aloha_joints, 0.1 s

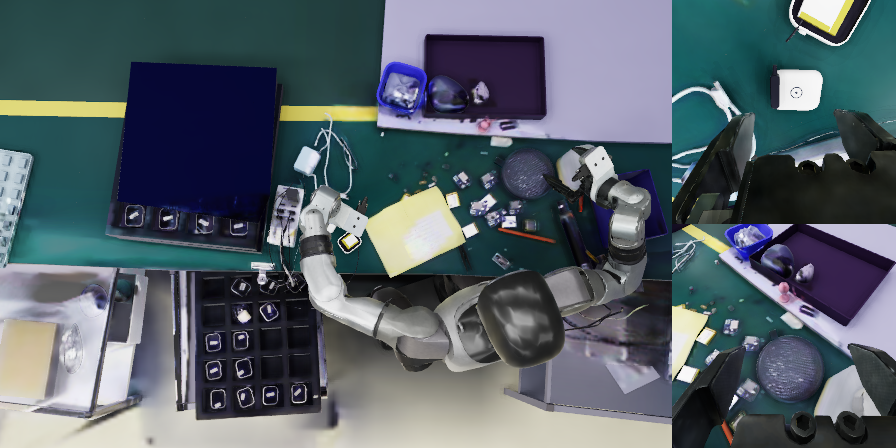R joints 0 -49 -49 -37 21 82 63, 236 -277 162, 74 31 -60, 37 -93 -3, 81. L joints -69 60 -63 34 12 -36 -78, 308 214 40, 0 1 -100, -69 73 1, 61. Camera 70 269 1400, 16 -5 -99, -32 -95 0
[-1.205, 1.053, -1.102, 0.586, 0.210, -0.632, -1.358, 0.75, -0.002, -0.849, -0.861, -0.642, 0.358, 1.429, 1.095, 1.00]

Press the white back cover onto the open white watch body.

[-1.178, 1.074, -1.104, 0.522, 0.215, -0.598, -1.348, 0.73, -0.002, -0.849, -0.861, -0.642, 0.358, 1.429, 1.095, 1.00]
